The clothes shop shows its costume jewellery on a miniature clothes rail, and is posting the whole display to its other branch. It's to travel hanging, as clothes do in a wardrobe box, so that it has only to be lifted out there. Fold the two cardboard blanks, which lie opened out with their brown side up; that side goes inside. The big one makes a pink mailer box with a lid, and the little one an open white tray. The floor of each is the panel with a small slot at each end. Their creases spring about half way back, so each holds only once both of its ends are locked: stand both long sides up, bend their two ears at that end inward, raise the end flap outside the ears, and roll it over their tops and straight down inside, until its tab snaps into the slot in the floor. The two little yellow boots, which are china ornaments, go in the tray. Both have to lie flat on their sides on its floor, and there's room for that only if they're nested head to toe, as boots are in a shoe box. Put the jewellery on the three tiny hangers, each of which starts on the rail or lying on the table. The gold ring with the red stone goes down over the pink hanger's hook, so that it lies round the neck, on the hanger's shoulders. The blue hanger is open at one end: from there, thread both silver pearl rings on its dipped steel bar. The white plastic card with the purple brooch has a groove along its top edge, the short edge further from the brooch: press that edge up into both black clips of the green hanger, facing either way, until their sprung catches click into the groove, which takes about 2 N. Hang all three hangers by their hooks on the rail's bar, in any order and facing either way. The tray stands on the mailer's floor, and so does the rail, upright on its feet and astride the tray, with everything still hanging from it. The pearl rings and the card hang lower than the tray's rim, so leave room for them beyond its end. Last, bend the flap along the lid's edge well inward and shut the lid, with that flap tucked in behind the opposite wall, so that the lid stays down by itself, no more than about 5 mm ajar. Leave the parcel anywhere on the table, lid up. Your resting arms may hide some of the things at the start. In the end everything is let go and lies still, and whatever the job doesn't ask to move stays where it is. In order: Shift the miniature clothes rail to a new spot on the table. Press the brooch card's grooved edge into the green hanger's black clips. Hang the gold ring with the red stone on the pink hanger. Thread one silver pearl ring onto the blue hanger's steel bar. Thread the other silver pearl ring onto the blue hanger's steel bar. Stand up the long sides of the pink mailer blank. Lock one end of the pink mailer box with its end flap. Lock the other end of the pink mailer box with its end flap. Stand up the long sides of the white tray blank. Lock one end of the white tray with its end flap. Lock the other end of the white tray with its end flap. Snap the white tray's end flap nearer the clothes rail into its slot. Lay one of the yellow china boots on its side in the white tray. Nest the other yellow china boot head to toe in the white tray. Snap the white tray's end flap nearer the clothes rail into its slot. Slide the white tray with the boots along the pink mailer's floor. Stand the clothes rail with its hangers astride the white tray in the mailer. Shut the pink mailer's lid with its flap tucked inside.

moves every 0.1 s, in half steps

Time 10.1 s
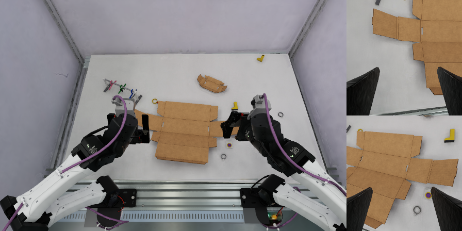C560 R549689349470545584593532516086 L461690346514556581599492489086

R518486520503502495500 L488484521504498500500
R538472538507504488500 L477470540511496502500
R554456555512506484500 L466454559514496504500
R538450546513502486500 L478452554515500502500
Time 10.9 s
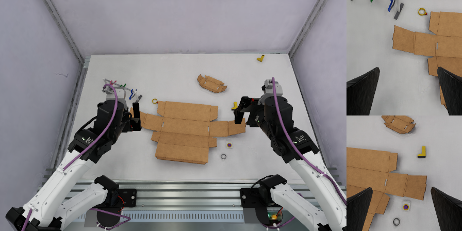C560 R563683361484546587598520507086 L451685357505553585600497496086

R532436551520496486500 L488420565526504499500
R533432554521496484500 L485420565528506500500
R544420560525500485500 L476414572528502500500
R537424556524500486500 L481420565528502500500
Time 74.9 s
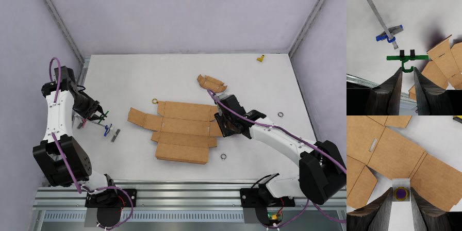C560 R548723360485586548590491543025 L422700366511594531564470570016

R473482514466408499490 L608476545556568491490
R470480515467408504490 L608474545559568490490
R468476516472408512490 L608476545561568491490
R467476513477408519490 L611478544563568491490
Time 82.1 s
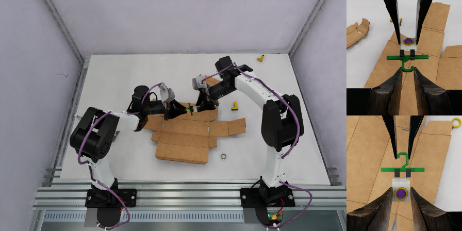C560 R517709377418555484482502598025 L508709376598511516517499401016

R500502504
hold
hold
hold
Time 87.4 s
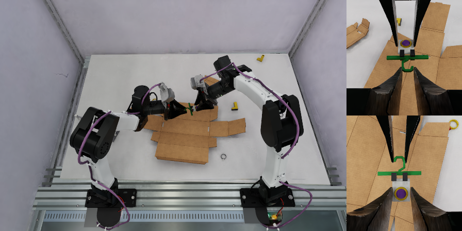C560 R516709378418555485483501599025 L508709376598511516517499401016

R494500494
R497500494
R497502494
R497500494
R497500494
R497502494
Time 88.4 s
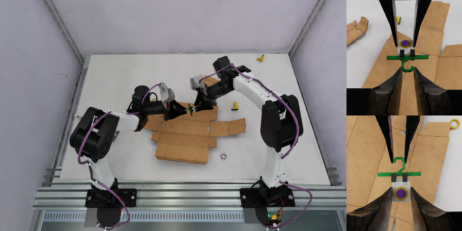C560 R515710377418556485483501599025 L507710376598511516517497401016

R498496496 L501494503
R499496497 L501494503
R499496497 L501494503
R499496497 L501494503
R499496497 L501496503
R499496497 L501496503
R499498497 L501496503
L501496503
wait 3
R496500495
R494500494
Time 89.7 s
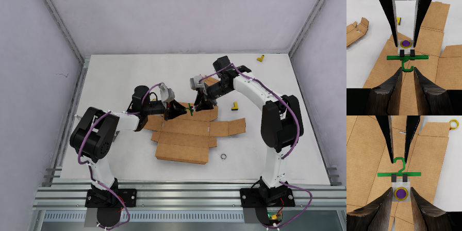C560 R515709377418556486483501599025 L508709376598511516516498401016

R492498493
R491498492
R490500494
R495502497
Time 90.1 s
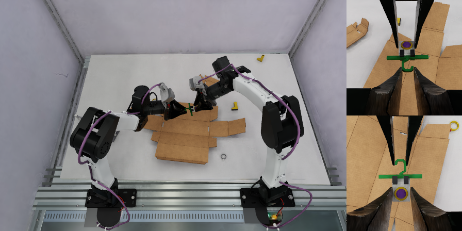C560 R515709377418556486483500599025 L508709376598511516516498401016

R495502497
R495502497
R495502497
R495500497
R495500497
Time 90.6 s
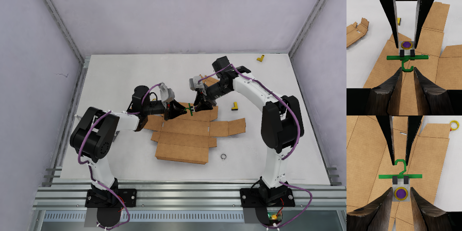C560 R515709377418556486483501599025 L508709376598511516516498401016

R495500497
R497500498
R497500498
R497500498
R497500498
R497500498
R495500497
R493500496
R490500497
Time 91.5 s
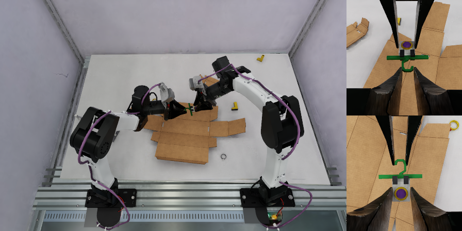C560 R515709377418556486484501599025 L507709376598511516516498401016

R489500496
R490500494
R490500494
R492498493
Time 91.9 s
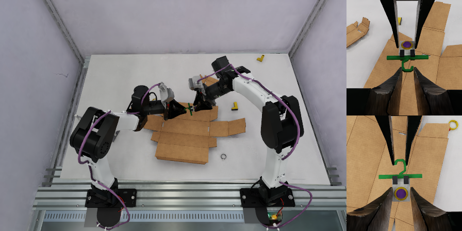C560 R514709377418556487484500599025 L507709376598511517517498401016

R492498493 L504498498
R492498493 L504498498
R492498493 L504498498
R492498493 L504498498
R492498493 L504498498
R492498493 L504498498
R492498493 L504498498
R492498493 L504498498
R492498493 L504498498
R492498493 L504498498
R489498491 L504498498
R486498492 L504498498
R484498491 L504498498
R483496490 L504498498
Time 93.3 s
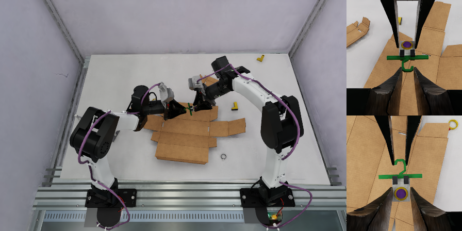C560 R514709377419557487485501599025 L507709376598511517517498401016

R484496491 L504498498
R484496491 L505498496
R485496489498496503490 L505496496
R485496489497496505490 L505498496
R485496489497496505490 L505496496
R485496489498496503490 L505496496
R485496489498496503490 L505496496
R485496489498496503490 L505496496
R485496489497496505490 L505496496
R485496489497496505490 L505496496
R485496489497494505490 L505496496
R485496489498494503490 L505496496
R485496489498494503490 L505496496
R489496491497496505490 L505496496
R492496490497496505490 L505496496
R495496493497494505490 L505496496
R498496492497494505490 L505496496
R498496492497494505490 L505496496
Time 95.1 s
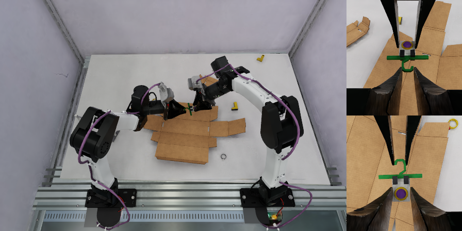C560 R514710377419557487485501599025 L507710376598511517517498401016

R498496492497496505490 L505496496
R498496492497496505490 L505496496
R498496492497496505490 L505498496
R498496492497496505490 L504498498
R498496492497496505490 L504498498
R498496492497496505490 L504496498
R498496492497496505490 L504498498
R498496492497496505490 L504498498
R498496492497496505490 L504498498
R498496492495496504490 L504498498
R498496492495496504490 L504498498
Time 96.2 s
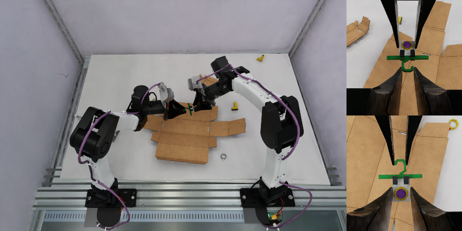C560 R514710377419557487484500599025 L507710376598511517517498401016

R497496494495498504490 L504498498
R497496494497498505490 L504496498
R496496495497498505528 L503496499
R497496494497498505528 L503496499
R497496494497498505526 L504498498
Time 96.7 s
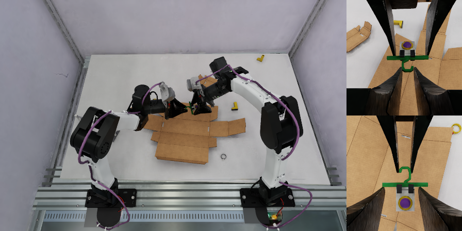C560 R513709376419556485482501598050 L508708377598510517517501401016

R507500504 L494510494
R506498506 L495512493
R506498506 L495512493494502503490
R506498506 L495512493494502503490
R506498506 L495512493494502503490
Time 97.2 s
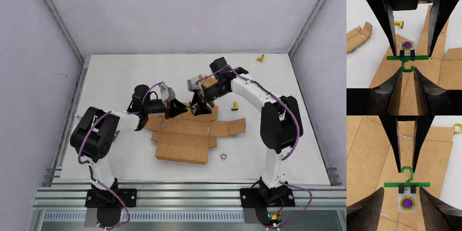C560 R513710375418556484482502598051 L508708377598509517517501401016

R505498507 L494512494494500503490
R505498507 L494512494494500503490
R505498507 L494512494494500503490
R503500506 L494512494494500503490
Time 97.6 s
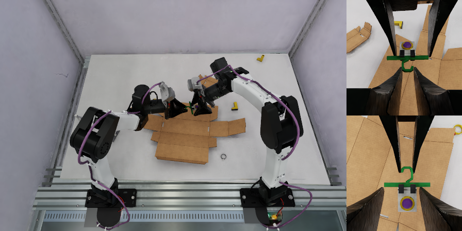C560 R513709375418554484482503598051 L508707376598509517517501401016

R503500506 L496512495
R501500505 L495512497
R501500505 L495510497
R501500505 L497508498
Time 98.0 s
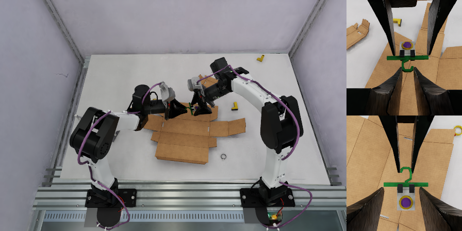C560 R512709375417554483482503598051 L508708376598511516517499401016

R503502506 L499504497
R503502506
R504502505
R504502505
R502502504
R502502504
R502502504
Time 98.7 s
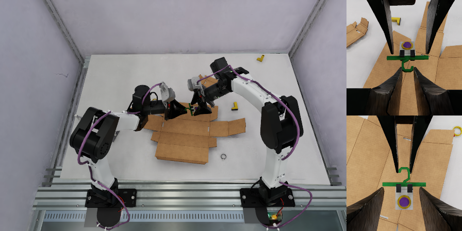C560 R512709375417554484482502598051 L508709376598511516516498401016

R502502504
R502502504
R509502505
R513502505
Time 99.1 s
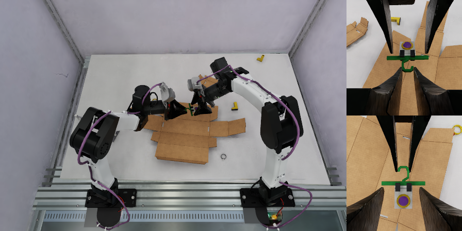C560 R513709375418554484482502598051 L508709376598511516516498401016

R519502504
R523502504
R532504505
R538506502
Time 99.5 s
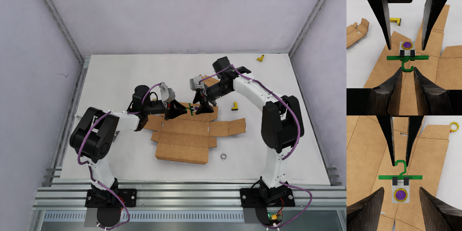C560 R515709377418555486483500598051 L508709376598511516516498401016

R539506500
R530504497
R522504494496498500500
R518502492495496501500
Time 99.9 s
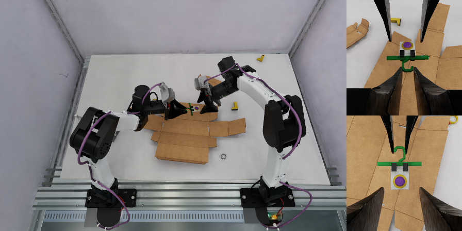C560 R519710378418556486483499599051 L508709376598511516516499401016

R520502493495498501500
R523502497495498501500
R523504497495498501500
R516504496493498500500
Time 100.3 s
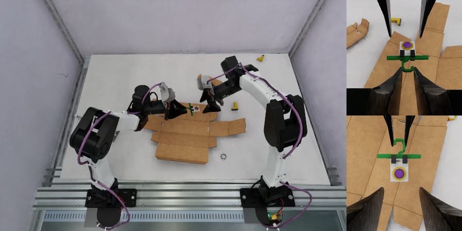C560 R522710378418556487483498599051 L508709376598511516516499401016

R510504494492498502500
R506504494492498502500
R504504493492500502500
R504502493492500502500
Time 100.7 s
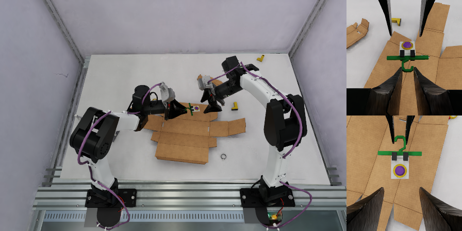C560 R523710378419556486482498598051 L508709376598511516516499401016

R503502495492500502500
R501502494494500503500
R499500495495500504500
R497498494
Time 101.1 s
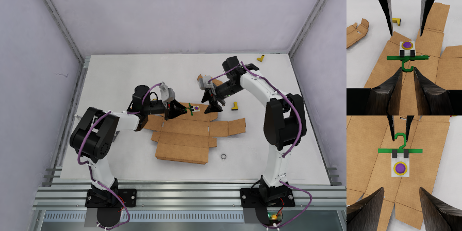C560 R524711378418556486483500598051 L508709376598511516516499401016

R496498495
R498498496
hold
hold
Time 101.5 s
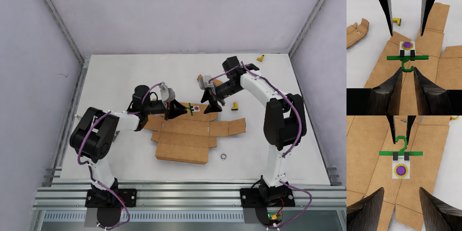C560 R523710378418555485482500598051 L508709376598511516516499401016

hold
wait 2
L461494480487488502490
R501502498 L425488458475476506490
L394478440463464508490
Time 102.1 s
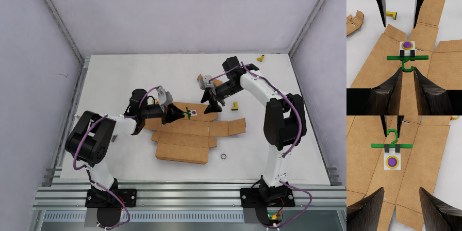C560 R523710378418554485482501598051 L505710371598513517518495402016

L378464447460456509490
L374472450453452509490
L374498442442452512490
L379518438432450513490
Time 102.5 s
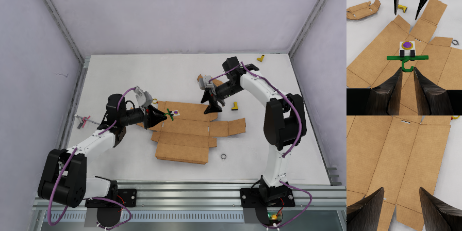C560 R523710378418555485482501598051 L484699363591518537540485410016

L383528434427450513490
L394536436424448511490
L401542435421446509490
L408540439420444506490
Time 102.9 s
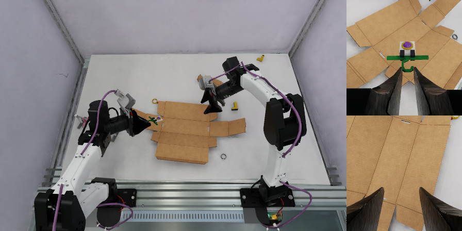C560 R523710378418555485482501598051 L469699355579533551561466428016

L412530441423442506490
L414514450429440507490
L417508452433440507490
L421508454434440506490
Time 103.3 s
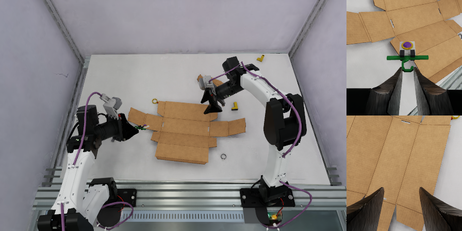C560 R523710378418555485482501598051 L458701349565549558576453455016

L422512455435440504490
L427512458435438504490
L430510461438438503490
L432510465440438504490
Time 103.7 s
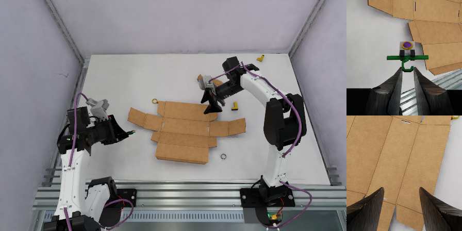C560 R523710378418555485482501598051 L447702344546567559585448493016

L429510470441436505490
L428514476441436505490
L429514479441434505490
L427512485443434506490
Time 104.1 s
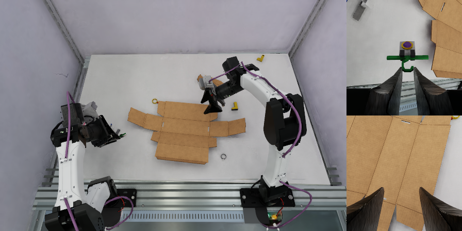C560 R523710378418555485482501598051 L437704342529582550583452530016

L427510490445434507490
L423510501447432508490
L418510510446432510490
L409510525447432511490
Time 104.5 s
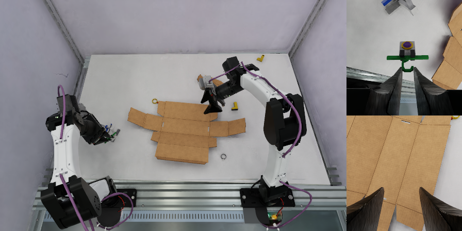C560 R523710378418555485482501598051 L427707345515593534571466562016

L399512538446434513490
L394512547446434513490
L391512552445434514490
L409536537453442512490
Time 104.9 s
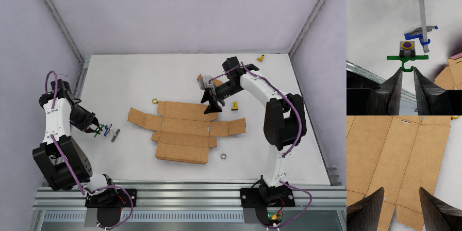C560 R523710378418555485482501598051 L413710356505599514552485584016

L428560520461452512490
L456550495472466509490
L470526492483478509490
L478508494490484508490
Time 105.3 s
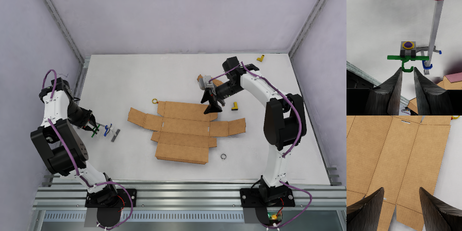C560 R523710378418555485482501598051 L409716357503600504541495591016

L478508494490488508490
L476508493490488508490
L476508493490490508490
L476508493490492508490
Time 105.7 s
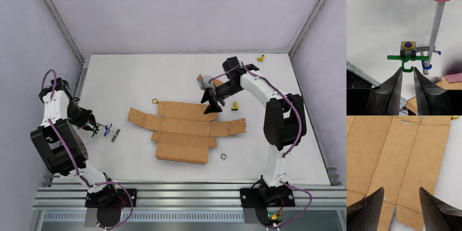C560 R523710378418555485482501598051 L409716358503600504539495592016

L479508492492494509490
L482508492492496509490
L484508491495498509490
L484508491495498509490
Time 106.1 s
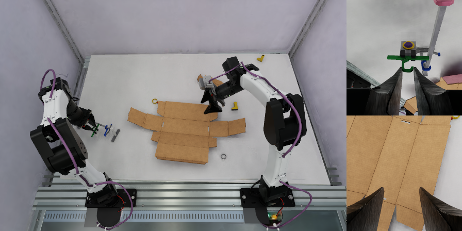C560 R523710378418555485482501598051 L408716358503600503537496593016

L484508491495500509490
L484508491495500509490
L484508491495500509490
L484508491495500509490
L486508492495500509490
L486508492495500509490
L486508492495500509490
L486508492495500509490
L486512496493500508490
L487516502492498509490
L487520506492496509490
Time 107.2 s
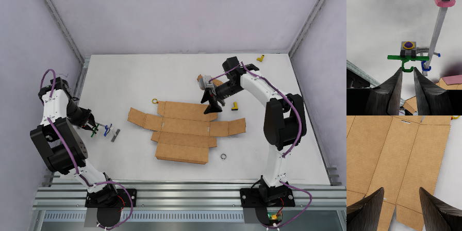C560 R523710378418555485482501598051 L408716358503600502536498593016

L488524512493496512490
L488522512496498511490
L490520517497500512490
L490520522497500512490
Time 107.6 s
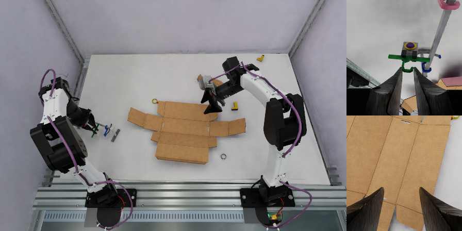C560 R523710378418555485482501598051 L408716358503600500533500594016

L491520527498500511490
L493520531500500512490
L495520529501500510490
L512498519506504501490
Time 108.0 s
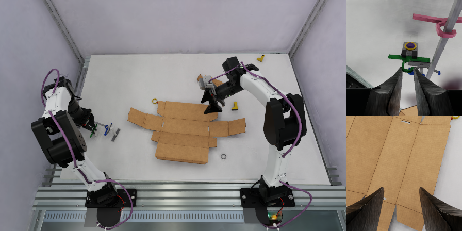C560 R523710378418555485482501598051 L404721360496600495531506595016

L519484511506506497490
L521482508507506495490
L524482507506506494490
L525482505507506492490
